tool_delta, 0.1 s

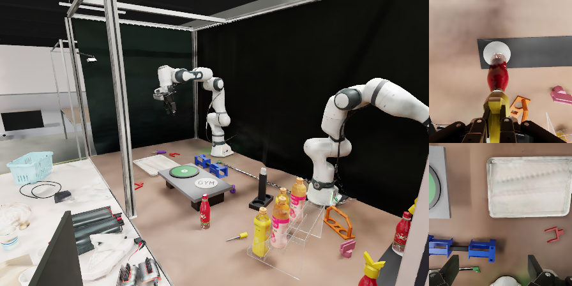R -328 306 1812, 10 99 12, -61 -3 79, 87. L 838 514 863, -27 91 31, -78 -2 -63, 14. Camera 755, 0 28 96, 100 0 0

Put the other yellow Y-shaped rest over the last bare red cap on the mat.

R500500500500500500499 L499499506500501500486
